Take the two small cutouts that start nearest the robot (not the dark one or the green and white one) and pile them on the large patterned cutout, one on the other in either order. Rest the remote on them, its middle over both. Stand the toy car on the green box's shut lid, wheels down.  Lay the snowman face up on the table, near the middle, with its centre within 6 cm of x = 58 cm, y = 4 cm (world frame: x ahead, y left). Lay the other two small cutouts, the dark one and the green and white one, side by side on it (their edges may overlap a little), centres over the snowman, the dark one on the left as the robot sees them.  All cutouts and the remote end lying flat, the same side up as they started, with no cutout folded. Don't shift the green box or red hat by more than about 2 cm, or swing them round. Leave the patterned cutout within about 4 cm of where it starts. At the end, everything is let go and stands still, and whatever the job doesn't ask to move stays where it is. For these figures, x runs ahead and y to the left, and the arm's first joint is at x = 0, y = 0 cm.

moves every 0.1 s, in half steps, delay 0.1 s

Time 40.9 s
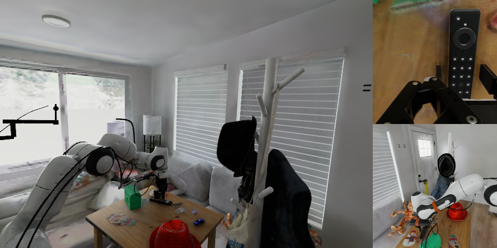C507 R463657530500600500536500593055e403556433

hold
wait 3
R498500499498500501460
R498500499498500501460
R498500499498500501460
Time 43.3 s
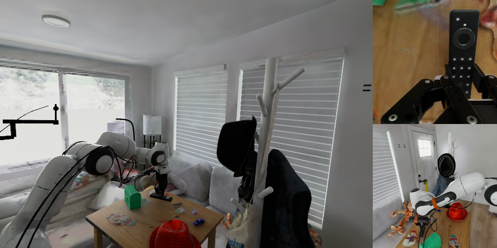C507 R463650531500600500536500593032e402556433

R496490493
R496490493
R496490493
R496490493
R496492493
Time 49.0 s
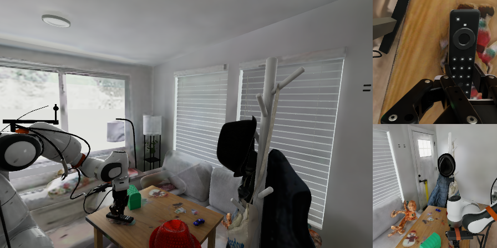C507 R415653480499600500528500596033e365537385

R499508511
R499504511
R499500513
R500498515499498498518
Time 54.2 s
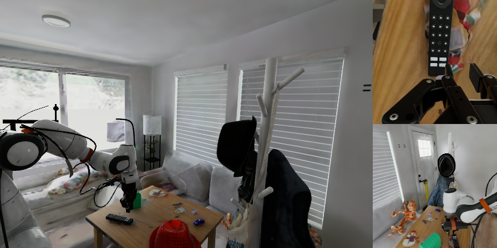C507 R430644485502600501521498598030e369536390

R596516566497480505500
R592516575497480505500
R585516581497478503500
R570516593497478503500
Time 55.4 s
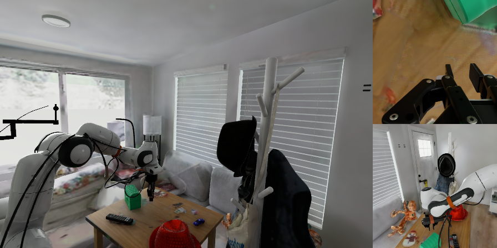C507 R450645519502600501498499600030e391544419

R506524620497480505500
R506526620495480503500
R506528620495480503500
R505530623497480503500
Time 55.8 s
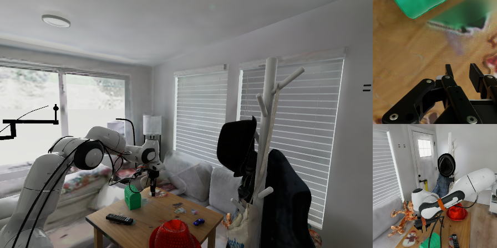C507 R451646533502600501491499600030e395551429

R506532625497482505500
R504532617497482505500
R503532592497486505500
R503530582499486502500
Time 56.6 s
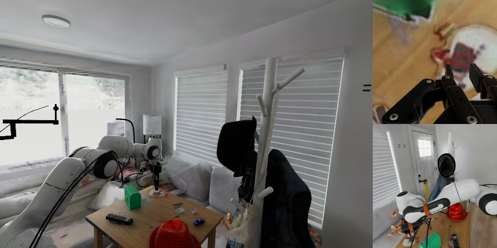C507 R452647554502600500481500598030e401566445

R497528544499490504500
R498528540499492504500
R497528536499492502500
R495526536499492502500
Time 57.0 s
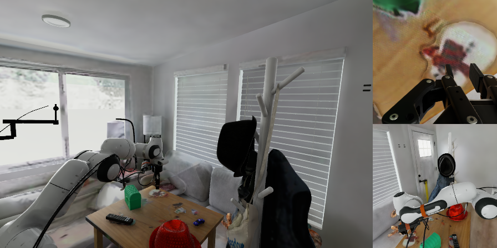C507 R453648558501600500480500598030e402570449

R493528537499490502500
R493528535497492503500
R493528529497492503500
R493528522499494502500
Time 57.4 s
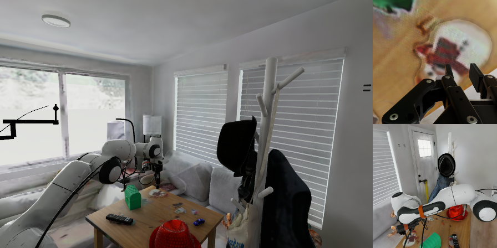C507 R452647561501600500478500598030e402573451

R494528518499494502500
R493526514499494502500
R493526514499494502500
R493524514
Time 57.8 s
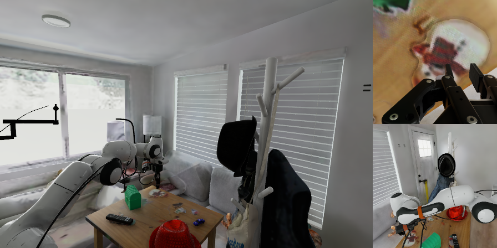C507 R452649562501600500477500597030e403576452

R495516512
R498506507
hold
R499494498
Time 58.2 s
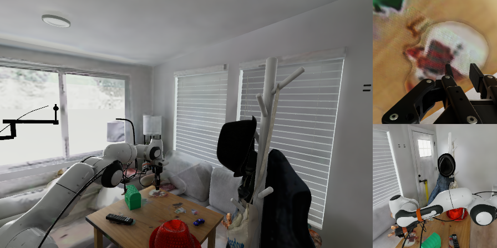C507 R452652563500600500476501597030e403578454

R499494496
R499498496
R499500496
R499500496
R499500496
R499500496
R499500496
R499500496
R499500496
R499500496
R499500496
R499498496
R499498496
R499498496
hold
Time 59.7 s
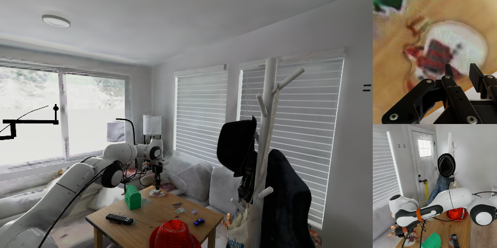C507 R452651563500600499476501597030e403578454

hold
hold
hold
R501514502
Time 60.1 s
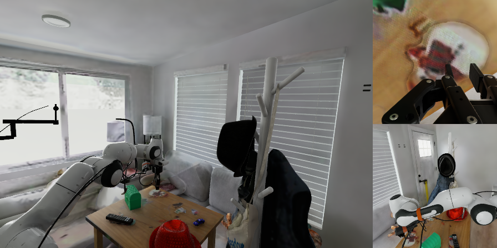C507 R451651562500600499476501597030e403578454

R501528502
R501534504
R502534506
R504528507
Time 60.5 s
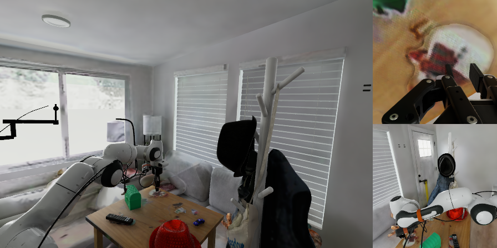C507 R451655562500600498475502597030e403578453

R504524509
R504522509
R505522511
R505518511
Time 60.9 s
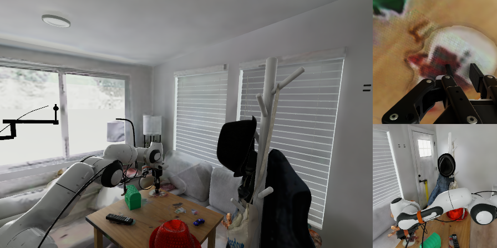C507 R451657561500600498475502597030e403577453

R505518511
R508518498
R509518485
R513518463
R516518444
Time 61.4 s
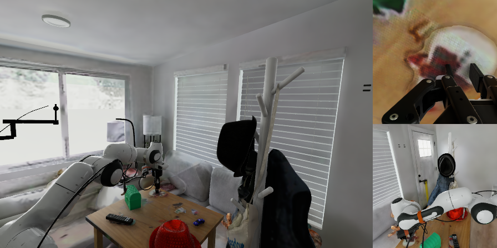C507 R452657561500600500475500597030e403575451

R519518421
R519518406
R516518397
R514518393
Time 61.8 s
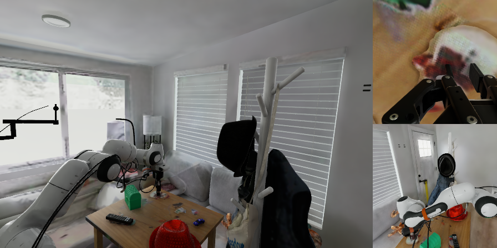C507 R456657551501600500476501597030e403566445

R511518392
R509518392
R510518394
R510518394
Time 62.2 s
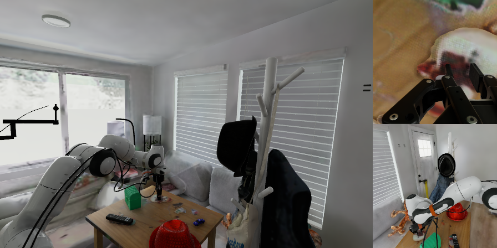C507 R458657536502600499476501597030e401557435

R510518396
R513518398
R513516399
R515516399
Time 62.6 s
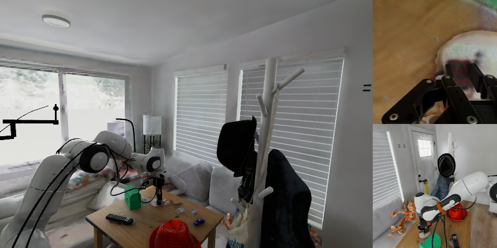C507 R461657522502600499475502597030e399550427

R516516401
R516516403
R515516407
R516516409
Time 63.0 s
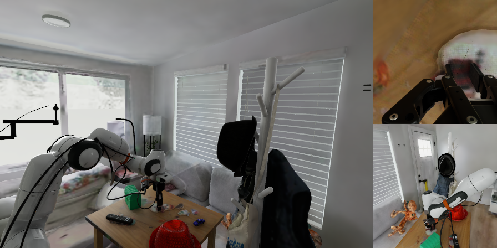C507 R463657507501600498475502597030e395546419

R514516420
R513516431
R511516448
R508516461
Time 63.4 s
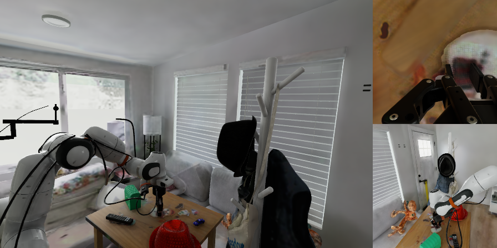C507 R465657495501600498476502597030e392543413

R507516480
R506516492
R507504502
R508492508
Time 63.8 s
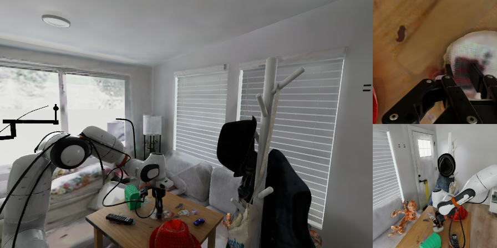C507 R465657492502600498475502597030e391542411

R507476513
R508460516
R509452518
R510448522
R510458522
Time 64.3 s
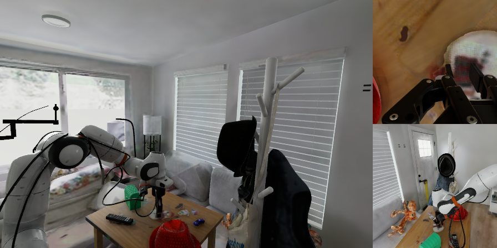C507 R465654492502600498476502597030e390541410

R508468523
R508478523
R508484523
R508484523
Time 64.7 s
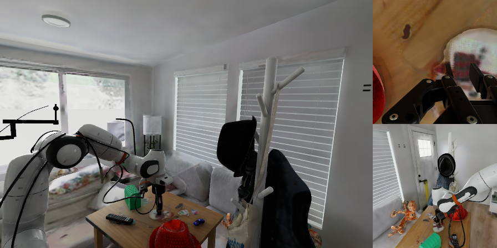C507 R465652492502600498476502597030e389541410

R508484523
R509486520
R508494516
R507502513
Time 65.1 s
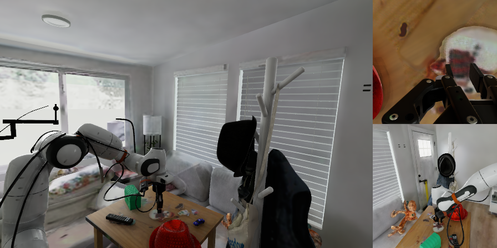C507 R465649494501600500476500597030e390541410

R506508507
R503508503
R502504499
hold
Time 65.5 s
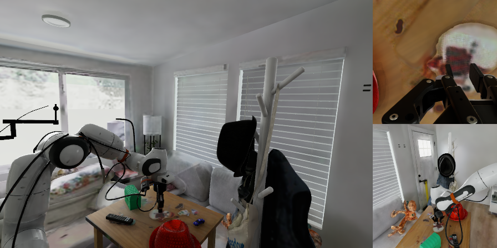C507 R466651495500600500476500597030e391541411

hold
R499496498
hold
hold
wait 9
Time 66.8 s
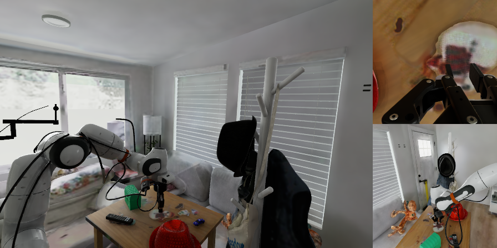C507 R466650495500600500476500597030e391541411

R497502497
R497502497
R508502508500494500476
R519500518500488500476
R541500539500478500478
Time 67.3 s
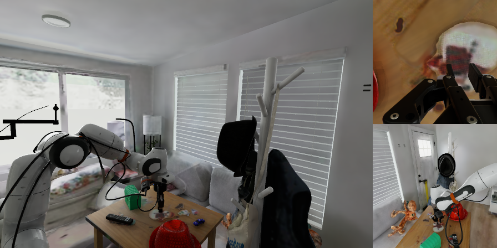C507 R466650495500600500473500596018e391542412

R563500558500470500488
R579506574498464501500
R590512582499462502500
R586516577499466502500
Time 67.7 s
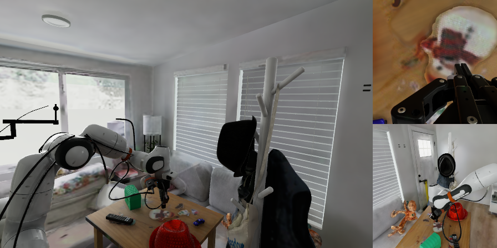C507 R473648502501600500457500590005e395544416

R589518578499466502500
R588516574498466501494
R582514570498468501514
R564512554498478501500
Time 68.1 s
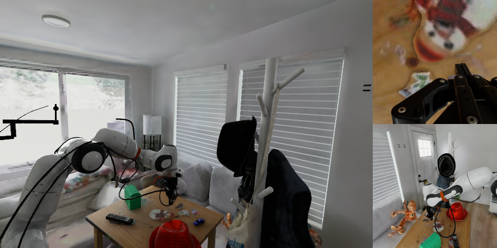C507 R482648511500600500442500581002e403550423

R558514547498482501500
R552512542498484501494
R549512539498484501486
R546514535498486501488
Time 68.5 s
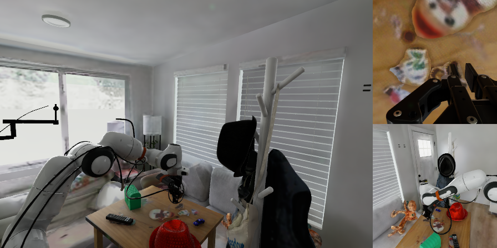C507 R487648516500600500435500576008e407555427

R543514530500488500500
R535516524500494500500
R529520517
R524526514498498499500
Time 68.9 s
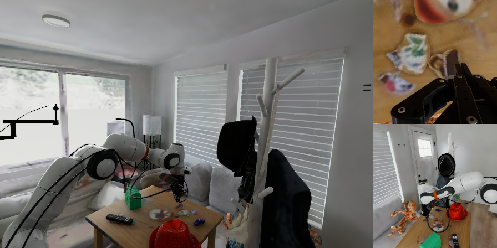C507 R490649518500600500431499573005e410558430

R522530513
R522532513498498499494
R524528512499498498514
R523522510
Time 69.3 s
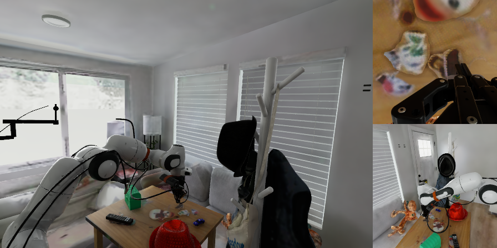C507 R490651519499600500431499572002e411559430

R523516510
R523514510499498498494
R523512510499500498486
R521514511499500498488
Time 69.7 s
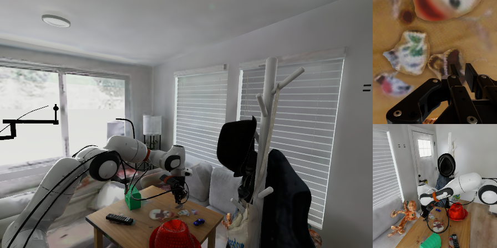C507 R491652519499600500430500572008e411560431

R519514508
R512510507
R507506504
hold
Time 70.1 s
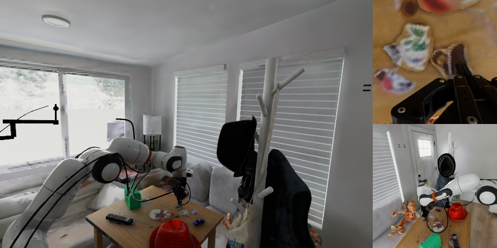C507 R494654520500600500430500571005e413562432

R498496501
R496496499
R495496497
R495498495
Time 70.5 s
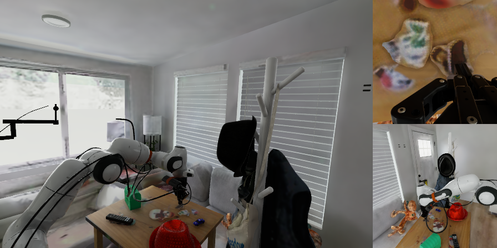C507 R494654521500600500430500571005e414562432

R495498495
R497498495
R497498497
R497498497
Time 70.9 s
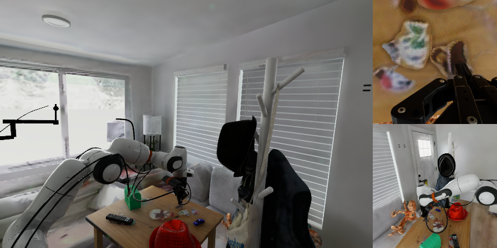C507 R494653520500600500431500572005e414562432

R497498497
R497498497
R497498497
R497498497
R497498497
R497498497
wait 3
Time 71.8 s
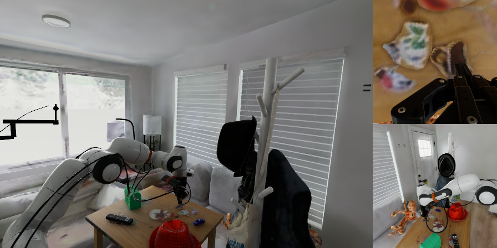C507 R493653520500600499431500572005e413562432

hold
hold
hold
hold
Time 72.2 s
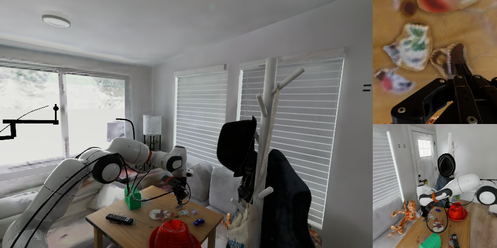C507 R493653520499600499430500572005e413562432

hold
R502502501502494499494
R504504501502490499514
R506506500502484499500
R509506502502480499500
R509506502502478499494
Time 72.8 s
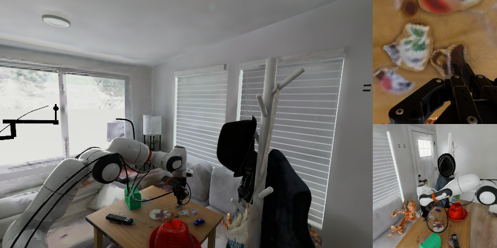C507 R493654519499600499428500569019e413562432

R511506501502478499486
R511508503502476499488
R513508503502476499500
R513510503504476499500
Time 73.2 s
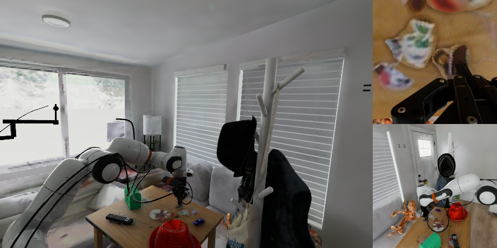C507 R493654519500600498421501562005e413562432

R513510503504476501500
R512514505504480501500
R512516507504482501494
R511520510504486501514
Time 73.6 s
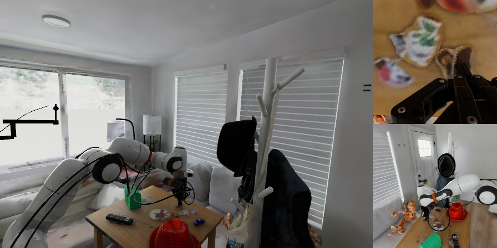C507 R494655518500600497417501555005e413562431

R511524512506490498500
R512528513506492498500
R511530512506494500494
R511526512504494501487
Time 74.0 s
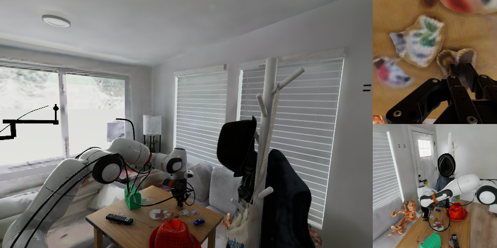C507 R494656518500600498415502553018e414562431

R509526512504494501488
R502520516506494500500
R495516522506494500500
R480514526506496500500
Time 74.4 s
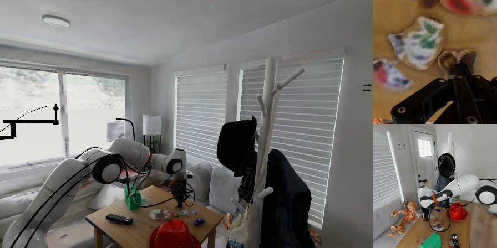C507 R493657518500600498415501553005e413562431

R468514529504496501500
R460514529
R456516528
R461516525
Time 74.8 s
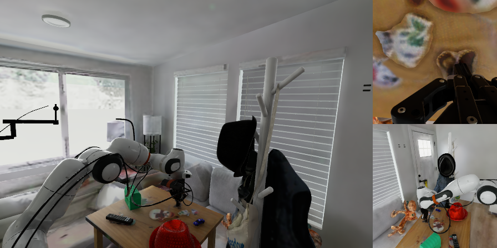C507 R489657521500600498414501552005e412561432

R468516519
R479516514
R488516509
R494502508
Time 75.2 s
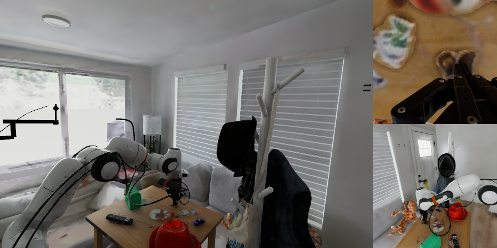C507 R486657523500600498414501551005e411560432

R496490507
R497484495502498501540
R498480484502498501540
R497482482502498501540
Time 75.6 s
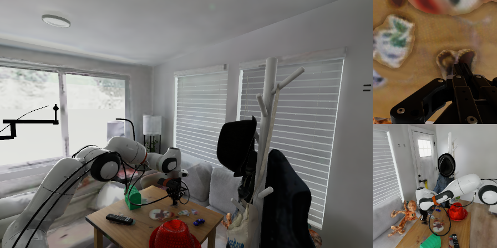C507 R485655523501600499414501551017e410559431

R498492476502496501540
R497506474501496502540
R499508482502496501540
R501510489502496501531
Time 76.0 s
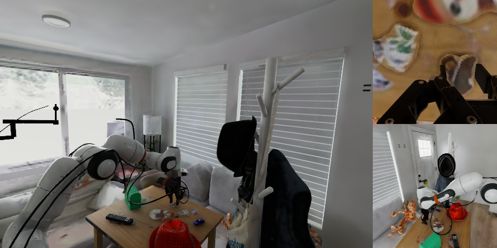C507 R484655519500600498414501552054e409557429

R503510497504494501522
R506512500506494500513
R507514502506494500500
R507516504506496500500
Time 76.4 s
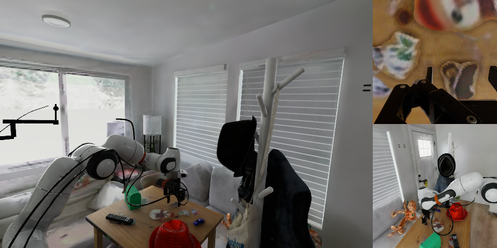C507 R484656518500600497414501551076e409557429

R505516505506496500500
R506510507506496500500
R508506508506496500500
R508502508506496500500
